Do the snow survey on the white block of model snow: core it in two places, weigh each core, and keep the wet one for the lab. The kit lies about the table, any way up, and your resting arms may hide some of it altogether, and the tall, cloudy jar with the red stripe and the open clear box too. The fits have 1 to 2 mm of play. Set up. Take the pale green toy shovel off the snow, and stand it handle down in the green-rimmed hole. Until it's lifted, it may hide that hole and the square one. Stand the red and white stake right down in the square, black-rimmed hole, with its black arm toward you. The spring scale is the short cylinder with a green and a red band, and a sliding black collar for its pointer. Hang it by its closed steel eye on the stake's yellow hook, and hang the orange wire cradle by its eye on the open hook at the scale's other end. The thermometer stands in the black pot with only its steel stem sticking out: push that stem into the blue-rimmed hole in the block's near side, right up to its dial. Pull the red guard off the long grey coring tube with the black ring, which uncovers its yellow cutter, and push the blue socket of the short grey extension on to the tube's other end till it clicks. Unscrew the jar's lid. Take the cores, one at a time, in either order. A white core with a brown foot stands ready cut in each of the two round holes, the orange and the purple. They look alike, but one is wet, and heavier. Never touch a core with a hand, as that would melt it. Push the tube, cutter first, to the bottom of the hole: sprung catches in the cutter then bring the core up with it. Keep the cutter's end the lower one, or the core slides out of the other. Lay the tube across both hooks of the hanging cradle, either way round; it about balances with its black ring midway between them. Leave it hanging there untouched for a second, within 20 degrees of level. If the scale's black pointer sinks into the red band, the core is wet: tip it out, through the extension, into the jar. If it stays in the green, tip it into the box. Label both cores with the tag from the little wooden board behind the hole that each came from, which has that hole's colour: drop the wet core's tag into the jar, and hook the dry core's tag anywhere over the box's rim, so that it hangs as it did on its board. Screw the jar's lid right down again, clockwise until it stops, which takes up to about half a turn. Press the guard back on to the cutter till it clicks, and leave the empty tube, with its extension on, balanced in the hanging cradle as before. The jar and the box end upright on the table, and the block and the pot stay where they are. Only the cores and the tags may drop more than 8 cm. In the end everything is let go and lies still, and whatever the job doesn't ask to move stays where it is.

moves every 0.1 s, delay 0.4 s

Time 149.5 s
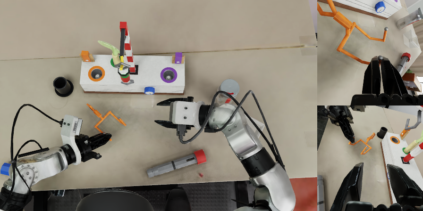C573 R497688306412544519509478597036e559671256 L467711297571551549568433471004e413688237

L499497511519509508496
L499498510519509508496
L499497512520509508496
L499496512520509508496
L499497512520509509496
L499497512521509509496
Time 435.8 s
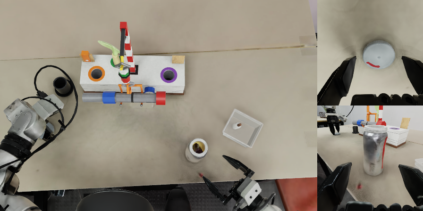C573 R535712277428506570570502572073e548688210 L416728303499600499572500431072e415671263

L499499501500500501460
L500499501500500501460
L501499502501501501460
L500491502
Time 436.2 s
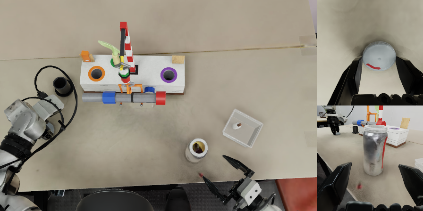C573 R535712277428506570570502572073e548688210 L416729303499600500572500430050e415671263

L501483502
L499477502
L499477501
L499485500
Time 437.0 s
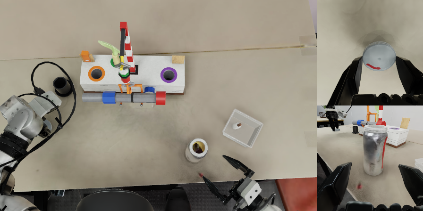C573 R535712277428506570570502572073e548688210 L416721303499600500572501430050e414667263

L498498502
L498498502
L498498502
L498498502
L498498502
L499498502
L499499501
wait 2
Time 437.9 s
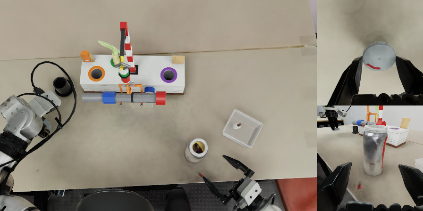C573 R535712277428506570570502572073e548688210 L417721303499600500571501430050e414667263

hold
R494501507
R487501515499499500500
R482502519
R480502518
R481503517
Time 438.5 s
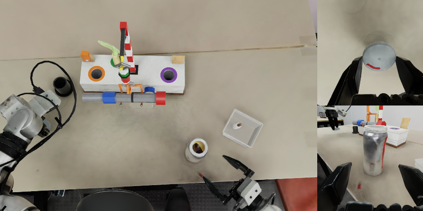C573 R535712277429506570570502571073e548689211 L416721304498600500571501430050e414666263

R480503516
R483502514
R485501512
R491501507
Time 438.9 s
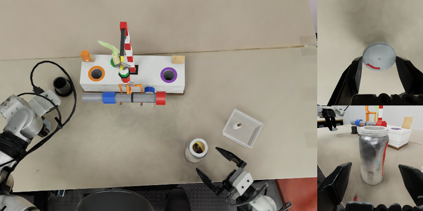C573 R530713283428506569570503572073e548690213 L416721304498600500571502430050e414666263

R494500503
R497500501500500500460
R497499501500500500460
R498499501500500500460
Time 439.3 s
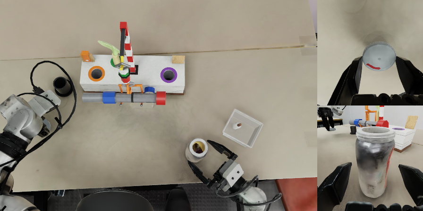C573 R525713287428507569570503572073e547692215 L416721304498600500571502430050e414666263

R498499501500499500460
R498499501501499500460
R498499501501499500460
R498491501
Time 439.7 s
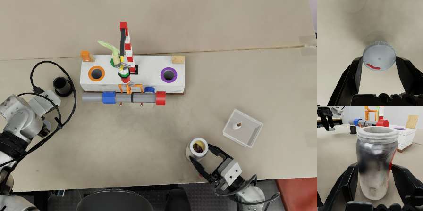C573 R524714288429507570570503571048e547692215 L416721304498600500571502430050e414666263

R498482501
R498474501
R499469503
R499478503
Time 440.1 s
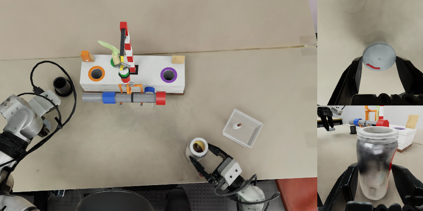C573 R524714288428508569570503572048e547691215 L416721304498600500571502430050e414666263

R499486503
R500494503
R500495502
R501496502
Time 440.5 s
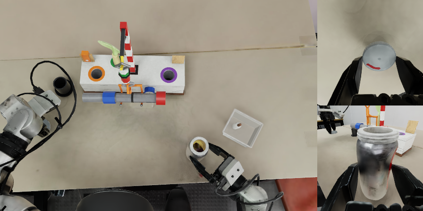C573 R524706287428509569569504572048e550688213 L416721304498600500571502430050e414666263

R501496502
R500496502
R500496502
R500496502
R500496502
R500496502
R500496501
R500497501
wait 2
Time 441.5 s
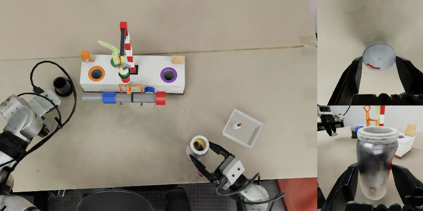C573 R524706288428508569569504572048e550688212 L416721304498600500571502430050e414666263

hold
R491500505501497493490 L502495499502503493490
R482501510501494486490 L504490498504506486490
R473504512501490480490 L509484498506509480490
R472507512501490479490 L515481500508511478490
R472507512501490479490 L519477499508510477490
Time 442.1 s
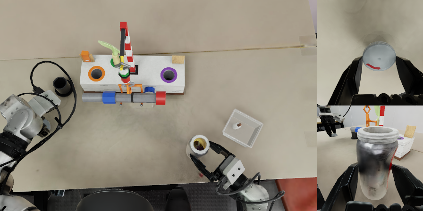C573 R524704289428507569569502572048e551687214 L416720303499600501571501430050e413666262

R473508512500491479490 L522474498508509476490
R476508511500492480490 L526470496508509476490
R478508510500492481490 L528467494508508476490
R482507508500493484490 L533464493507507477490
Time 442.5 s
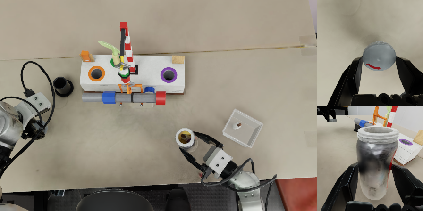C573 R516704293424521562560486579048e554687219 L416716301518598505565492425050e410664256

R485507507500494486490 L536463492507506478490
R489507505500496489490 L531469493505504482490e497484488
R491505506500497490490 L532471493505503484490e498484489
R491504506501497490490 L535473492503502485490
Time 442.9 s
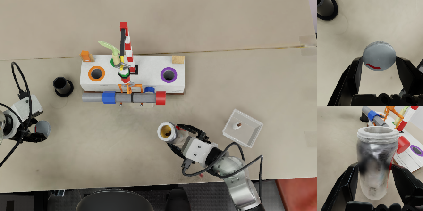C573 R507705297424537554547473584048e557686228 L423708299542590510556482419050e407661250

R491504507501497490490 L539473489502501484490
R495504504501498492490 L528479494502501489490
R495504505501498492490 L529482495501500490490
R494502506501498492490 L534483496501499491490
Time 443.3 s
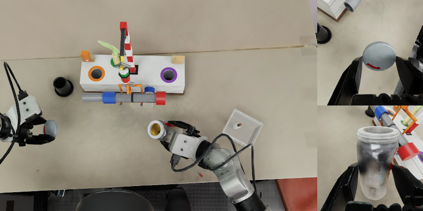C573 R502706299426546549538468587048e557686235 L433698296559580513549477416050e406656246

R492501508502497491490 L542481494500498489490
R495503505501498493490 L529485495500499492490
R494503506501497492490 L531491497499498494490
R492502508502497491490 L536495499499496495490
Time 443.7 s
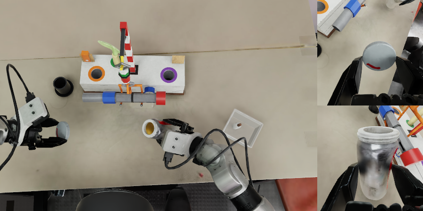C573 R499707301428552547532465588048e557685240 L442692294568572514546473415050e406653244

R492501508502497491490 L536497497498497495490
R491503508501497490490 L534504498496496497490
R489503509502496489490 L535509502497495498490
R492502508502497491490 L536515503496495499490
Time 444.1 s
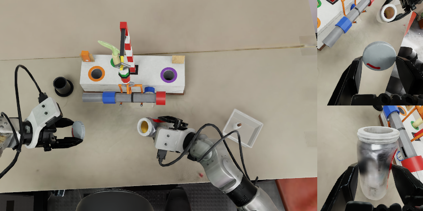C573 R496708302431557544525462589048e556685246 L453688294572567517546471416050e406654245

R500504506501500494490 L530518502495495500490
R503501505501501497490 L520513501496497500490
R502498506 L515511502497497500490
R502497506 L514510503498498500490
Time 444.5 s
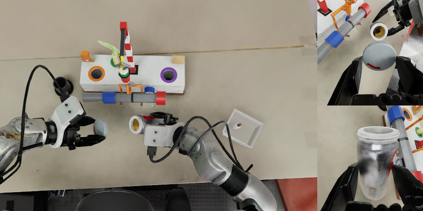C573 R491708304435564541515458590048e553684253 L467690295573565521550469419050e408660253

R502497506503501499490 L515509502497498500490
R501497506503501499490 L512507502
R502497506503501499490 L510505501e507512507
R501497506503501499490 L510505501e507512506
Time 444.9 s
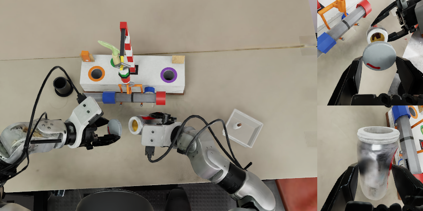C573 R492709304436566540514459590048e553683255 L473694296571567522553469421050e410664258

R501497506503501499490 L509504501
R501497506 L506503503
R502497506503501500490 L508504501
R502496506503501500490 L508503500
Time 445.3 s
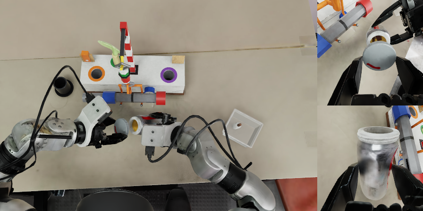C573 R492709304436566540514459590048e553683255 L477697297570568521555468423050e413667261

R501497506 L506501500
R502497505 L504499500
R501497505 L503498499
R501497504 L504498498
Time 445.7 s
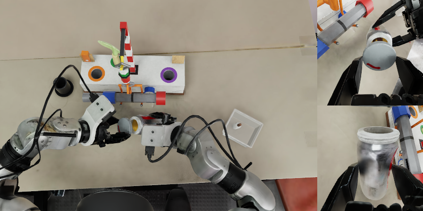C573 R492709304436566540514459590048e553684255 L478699298570568522556468423050e414670263

R501497504 L504498499
R501497505 L504498499
R501497504 L504498498
R501497504 L504498498
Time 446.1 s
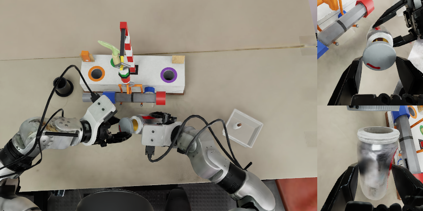C573 R492709304436565540514459590048e553684255 L478700299569568522556468424050e415670263

R501497504 L504497498
R501497504 L503498498
R501497504 L503498498
R501497504 L504498498
R501498503 L504497498
R500499502 L504497498
L504497498
L504497498
L504497498
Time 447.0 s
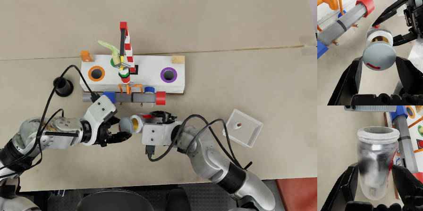C573 R492708305436565541514457589048e553684255 L478700299569569522556468424050e415670263

L504497498
L504497498
L504497498
L504497498
L502495497
L500493497
L499491496
L501491495499502498490
L503493496499502498490
L504495496499502498490
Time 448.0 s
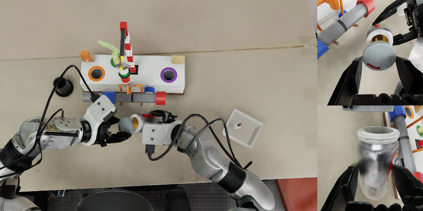C573 R492708305437565542515457589048e553684255 L478700299569569523557468424050e415670263

L504496497
L504496497
L503497498
L503497498
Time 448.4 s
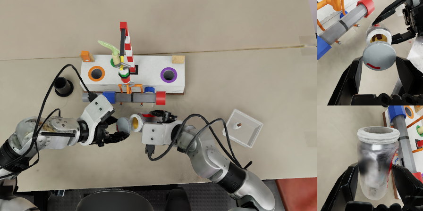C573 R492708305436565542515457589048e553684255 L477698298569569522556468424050e414669263

L503497498
L503497498
L503497498
L503497498
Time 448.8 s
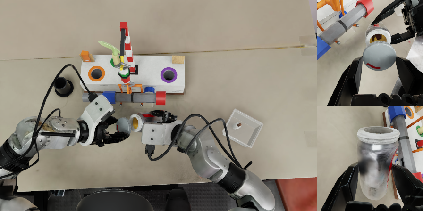C573 R492708305436565542515457589048e553684255 L477698298569569522556468424050e414669263

L503497498
L503497498
L503497498
L503497498
L504497497500501497490
L504498496500501496490
L504498497500501496490
L502498499
L501498500
hold
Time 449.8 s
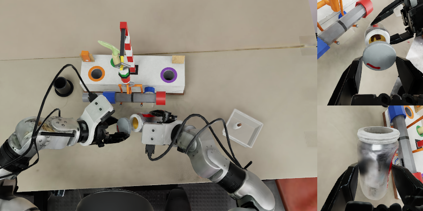C573 R492708305436565542515457589048e553684255 L478698298570568521555467424050e414669262

hold
L498498500
L496496500501500500490
L494495500501499501490
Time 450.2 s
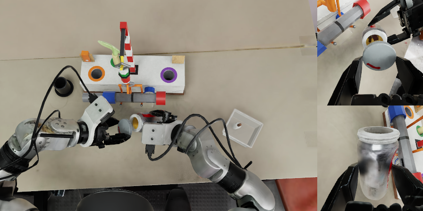C573 R492708305436565542515457589048e553684255 L478698297572566521554465423050e413669262

L493494499
L496496498
L499497498
L501499498
L501499498
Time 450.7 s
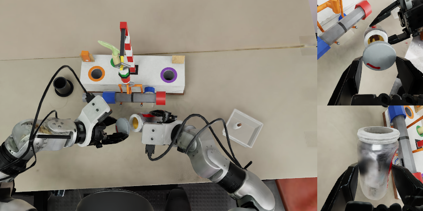C573 R492708305436565542515457589048e553684255 L476696298571566522555467423050e413669261

hold
hold
hold
L499498499
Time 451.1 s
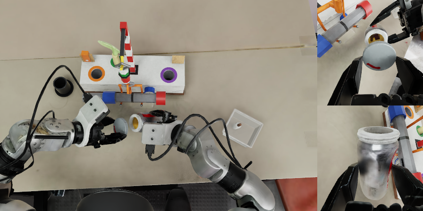C573 R492708305436565542515457589048e553684255 L476696297571566522555467423050e412668260

L497496498499501499490
L496494498499502499490
L495493498499502498490
L496496500
L497498502
hold
L499501501
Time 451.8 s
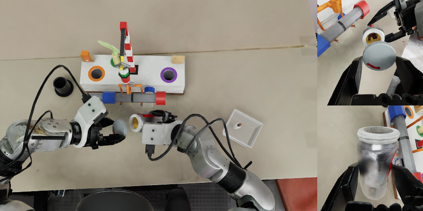C573 R492708305436565542515457589048e553684255 L475694296573566520553465423050e412667260

hold
hold
hold
hold
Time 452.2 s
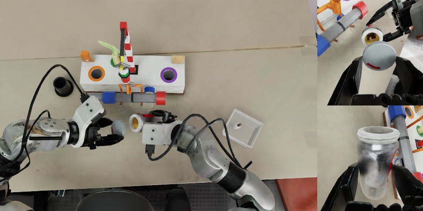C573 R492708305436565542515457589048e553684255 L474693296573565519552465422050e412667260

hold
L506504505500499502490
L511507509500499503490
L511508507
L508510505499499503490
L507508505500499503490
L508506505
L507505504500500501490
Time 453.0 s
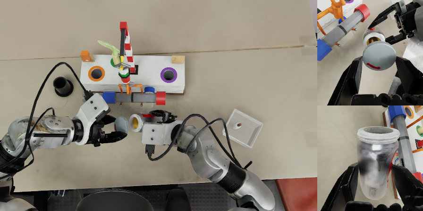C573 R492708305436565542515457589048e553684255 L477695298572567520553466422050e414668262

L505504503
L505504503
L506505503
L507505503
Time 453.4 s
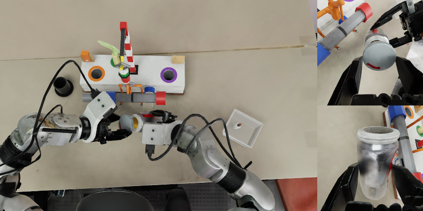C573 R492708305436565542515457589048e553684255 L479697300570568521555467423050e416669265

L505503502
L502501501
hold
Le503504502
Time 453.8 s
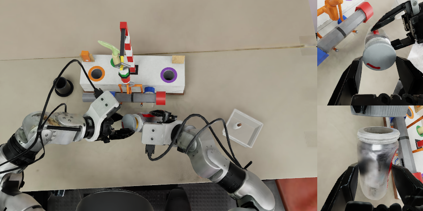C573 R492708305436565542515457589048e553684255 L481699301570568521556467424050e417670266

Le503504502
hold
hold
hold
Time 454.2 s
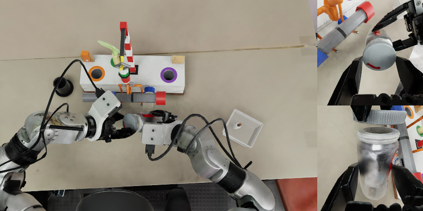C573 R492708305436565542515457589048e553684255 L481699301570569521556467424050e417671266

hold
L503502501
L505505501
L504504501
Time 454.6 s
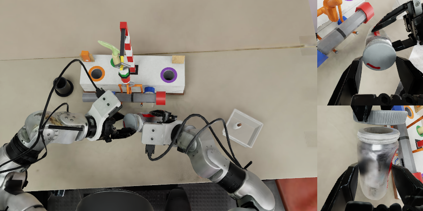C573 R492708305436565542515457589048e553684255 L481699301570569522556467424050e418671266

L504505501
L505506501499500499490
L504505501
L504505501
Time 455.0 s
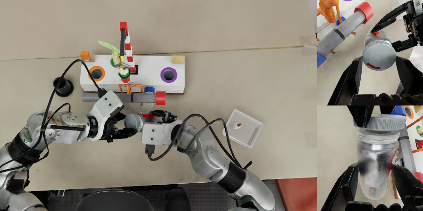C573 R492708305436565542515457589048e553684255 L482700301570568521555468423050e419672267

L505505501
L504504500
R498498499 L502503499
R497497499 L501502499
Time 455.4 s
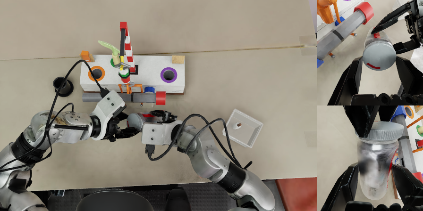C573 R492708305437565542515457589048e553684255 L484701302570568521555467423050e420673267

R497498499 L501502499
R497498499 L501502499
R497498499 L501502499
R497498498 L501502498
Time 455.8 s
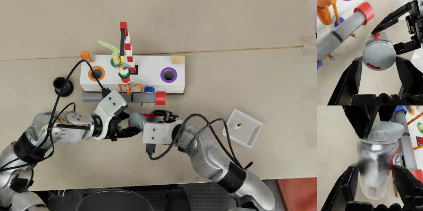C573 R493709306438566542516458589048e553683255 L484702302570568521555467424050e420674268

R497497498 L501502498
R497498499 L501502499
R497498499 L501502499
R497498499 L501502499
R497498499 L501502499
R497498499 L501502499
R497498499 L501502499514514504505
R497498499 L501502499528527508500
R497498498 L501502498538536512500
R498498499 L501502498541539513500
R499498499 L502502498541540513500
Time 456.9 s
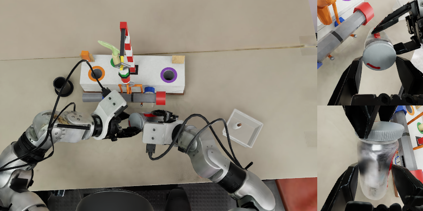C573 R493709306438566542516457589048e553683255 L484702302571568521554468422050e420673267

L503502498541540513500
L503502498541540513500
L502502497541541513500
L502502497541541513500
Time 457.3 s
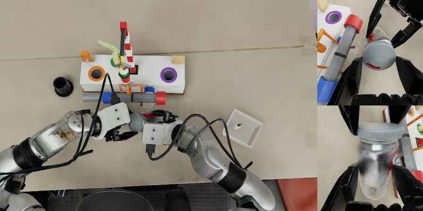C573 R492709306437565542515457589048e553684255 L484702303571567521521509403050e417671266

L501502497541541513500
L501503496541540513500
L501503496540540514500
L500504496540540514500
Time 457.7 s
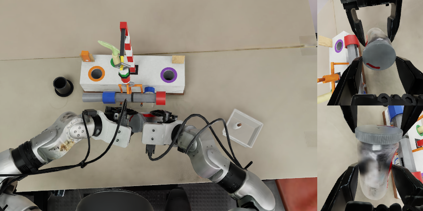C573 R492708306437565542515456589048e553683255 L484701303571567522468558425050e415668264

L500504496539540514500e505501506
L500505495539540513500e505502506
L499504496539540514500
L498505496539539514500
